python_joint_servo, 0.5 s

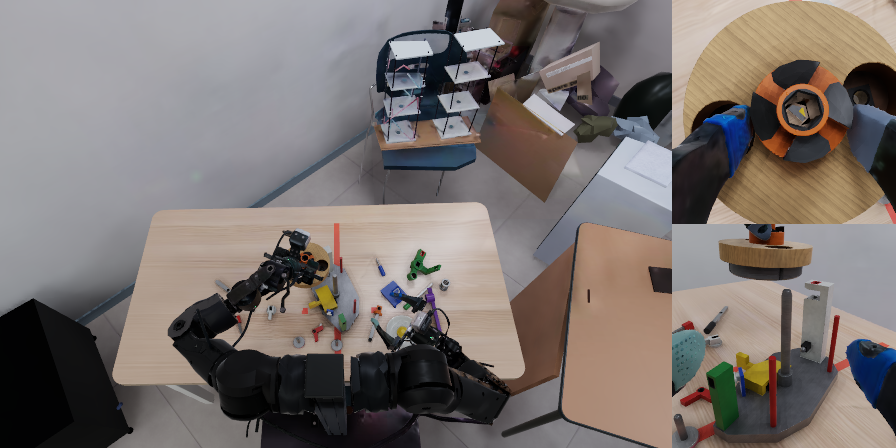R joints -5 47 -39 67 14 24 66, 233 -130 181, 59 80 12, 80 -60 1, 84. L joints -51 -45 62 106 -60 27 58, 354 80 227, 54 -27 -80, -44 -90 0, 50. Camera -131 -18 1224, 52 1 -86, -2 -100 -2
right.servo_j([-0.094, 0.823, -0.676, 1.165, 0.245, 0.426, 1.150])
right.gripper.move(0.084)
left.servo_j([-0.893, -0.783, 1.078, 1.855, -1.051, 0.474, 1.016])
left.gripper.move(0.050)

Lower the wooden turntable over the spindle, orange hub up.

right.servo_j([-0.094, 0.808, -0.678, 1.094, 0.227, 0.435, 1.252])
right.gripper.move(0.083)
left.servo_j([-0.923, -0.566, 1.107, 1.933, -0.847, 0.736, 1.188])
left.gripper.move(0.037)
